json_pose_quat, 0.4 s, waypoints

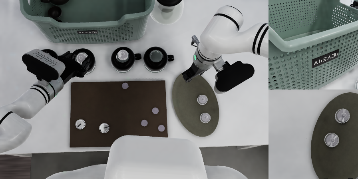R 341 -165 83, 0 0 -100, -49 87 0, 33. L 409 167 78, 68 -41 -60, -51 -86 0, 29. Camera 71 21 1014, 24 -1 -97, -4 -100 0
{"right": {"position": [0.341, -0.165, 0.083], "rotation": [0.000, 0.251, -0.968, -0.001], "gripper": 0.033}, "left": {"position": [0.409, 0.167, 0.078], "rotation": [0.118, 0.863, -0.239, 0.429], "gripper": 0.029}}

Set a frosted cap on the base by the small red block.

{"left": {"position": [0.411, 0.166, 0.076], "rotation": [0.113, 0.873, -0.242, 0.409], "gripper": 0.024}}
